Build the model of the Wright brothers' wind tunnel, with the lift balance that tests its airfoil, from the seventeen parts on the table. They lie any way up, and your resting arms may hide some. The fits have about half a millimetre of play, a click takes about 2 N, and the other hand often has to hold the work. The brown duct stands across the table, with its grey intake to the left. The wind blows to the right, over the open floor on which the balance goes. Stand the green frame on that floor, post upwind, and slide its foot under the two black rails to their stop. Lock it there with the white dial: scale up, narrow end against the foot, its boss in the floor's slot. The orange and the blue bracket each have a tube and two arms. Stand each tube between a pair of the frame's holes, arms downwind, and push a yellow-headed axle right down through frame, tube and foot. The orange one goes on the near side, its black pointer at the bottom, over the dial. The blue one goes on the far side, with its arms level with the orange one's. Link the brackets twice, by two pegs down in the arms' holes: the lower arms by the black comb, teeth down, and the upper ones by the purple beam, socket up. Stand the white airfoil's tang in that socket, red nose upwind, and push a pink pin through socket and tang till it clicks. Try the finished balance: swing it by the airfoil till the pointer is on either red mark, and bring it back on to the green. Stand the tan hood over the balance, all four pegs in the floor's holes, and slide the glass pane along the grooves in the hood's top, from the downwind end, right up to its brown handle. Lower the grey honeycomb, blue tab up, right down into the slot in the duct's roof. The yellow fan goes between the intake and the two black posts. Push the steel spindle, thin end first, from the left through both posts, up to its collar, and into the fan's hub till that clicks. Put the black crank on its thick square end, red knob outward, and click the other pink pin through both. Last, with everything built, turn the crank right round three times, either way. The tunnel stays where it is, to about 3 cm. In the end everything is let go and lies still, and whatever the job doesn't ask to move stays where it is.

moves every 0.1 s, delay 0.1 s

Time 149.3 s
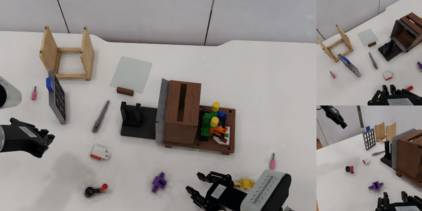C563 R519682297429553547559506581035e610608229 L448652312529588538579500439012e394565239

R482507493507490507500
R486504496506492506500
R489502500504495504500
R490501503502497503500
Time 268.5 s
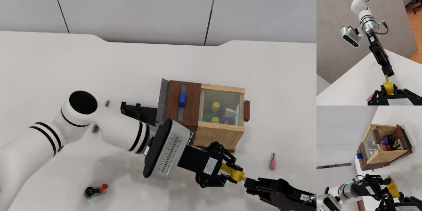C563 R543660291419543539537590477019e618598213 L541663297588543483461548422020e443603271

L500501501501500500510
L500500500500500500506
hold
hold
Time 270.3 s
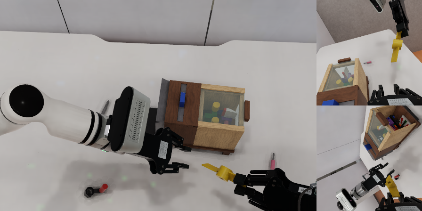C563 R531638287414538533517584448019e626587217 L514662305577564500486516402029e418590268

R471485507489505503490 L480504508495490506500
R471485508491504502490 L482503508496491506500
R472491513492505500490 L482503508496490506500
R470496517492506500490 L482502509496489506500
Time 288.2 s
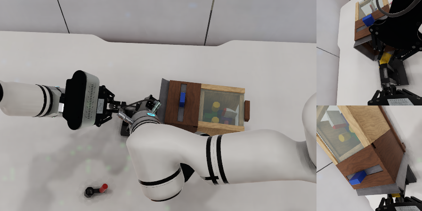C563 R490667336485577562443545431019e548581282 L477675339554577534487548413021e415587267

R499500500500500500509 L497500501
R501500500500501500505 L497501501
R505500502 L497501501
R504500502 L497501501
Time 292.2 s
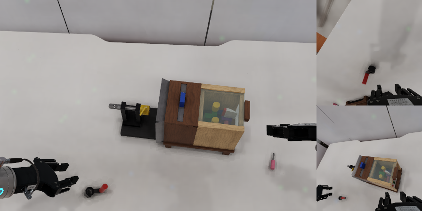C563 R556641311453580538588537531028e621535256 L454678300558575531440514579035e398568251

R521516494507488484500 L501507488507516496500
R518517494507487483500 L501510485506517496500
R516517495506487482500 L503508487506515495500
R510512497505491487500 L505503494504509496500
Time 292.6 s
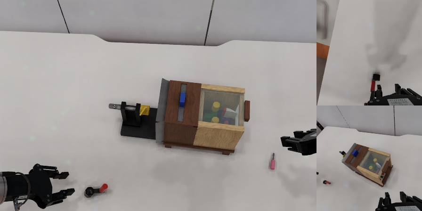C563 R563646309462585536587520546028e623537255 L453681295568569523462507592035e399577249

R510513499506492487500e513526492 L505504495503507496500
R511516496504492488500e509523495 L504504496505509496500e508521498
R508515493500494492500 L505504496504508496500e509520499
R504510495500495494500 L505505492502507497500
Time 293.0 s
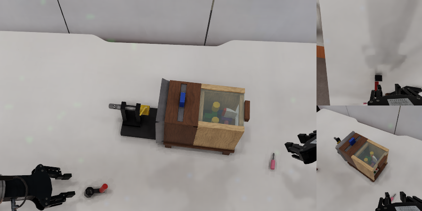C563 R566651308471588538583503556028e626544254 L454683294574565519472503596035e402584250

R502505499501498497500e503510498 L506504496502505498500
Re504509496 L508503500502504498500
R501502497 L507504500501503498500
R501501498 L508504501502503498500
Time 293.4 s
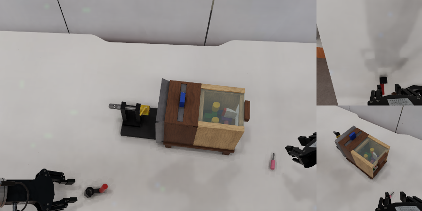C563 R567652309473588539582500558028e626547254 L455684293576563517478501598035e405588251

L508504500502503498500
L506502500
L504500500
hold
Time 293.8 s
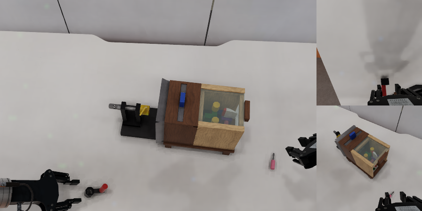C563 R567652308473588538582500558028e627547254 L457686293577561516480500598035e408591252

hold
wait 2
L504504501
L509508502
L512509501
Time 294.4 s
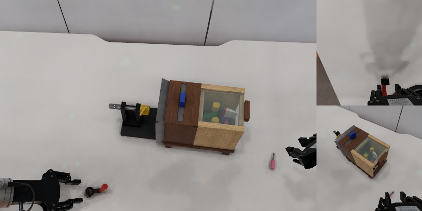C563 R567652308473588538582500558028e627547254 L459687293577561516480500598035e408592253

L511507501
L507505501
L506505501
L505505500
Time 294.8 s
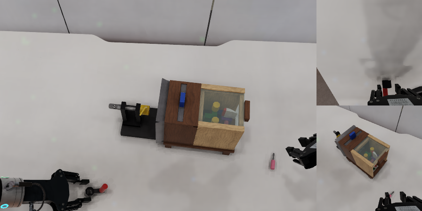C563 R567652308473588538582500558028e627547254 L462689294577561516480499598035e410594253

L506505500
L505505500
L504503500
L502502500e505505501
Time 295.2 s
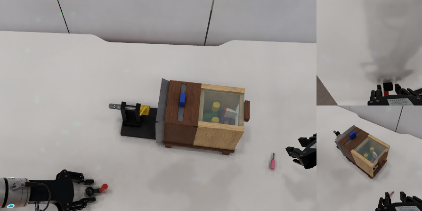C563 R567652308473588538582500558028e627547254 L464691294578561516480500598035e412596254

Le504504501
L501501499499500499493
L501501498499500499493
L502500499500500500475
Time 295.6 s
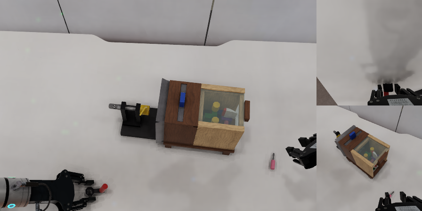C563 R567652308473588538582500558028e627547254 L464691294578561515480500598030e413596254

L500500500500500500478
L495501500499500500488
L499501500500500500489
L501501500500500500489
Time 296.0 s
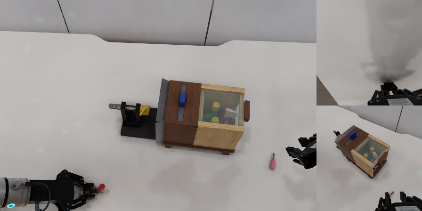C563 R567652308473588538582500558028e627547254 L465691294578561515481500598020e413597254

hold
hold
hold
hold
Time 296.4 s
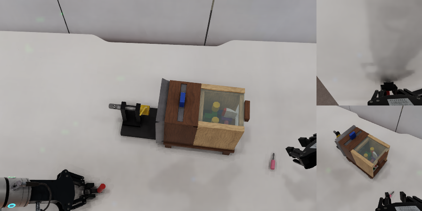C563 R567652308473588538582500558028e627547254 L464691294578561515481500598020e412595253

L498491501499498500490
L496482502497495500490
L491482507495489498490
L491487511493485497490
L495489512491484496490
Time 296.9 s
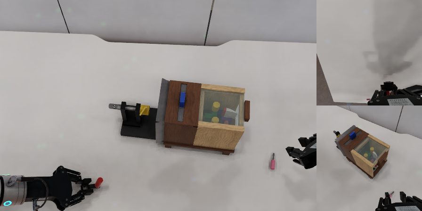C563 R567652308473588538582500558028e627547254 L463685296577560522467509594020e407591251

L496489514492483496490
L495491515492483495490
L496493514491484494490
L497494516492484494490
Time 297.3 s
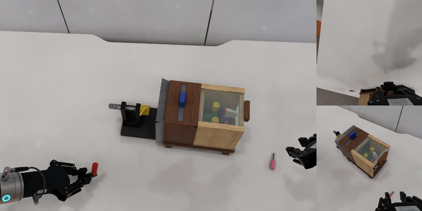C563 R567652308473588538582500558028e627547254 L462682302575558532446524581020e404588247

L498493516493484494490
L498494515492484493490
L499495515492484492490
L499495516493484492490
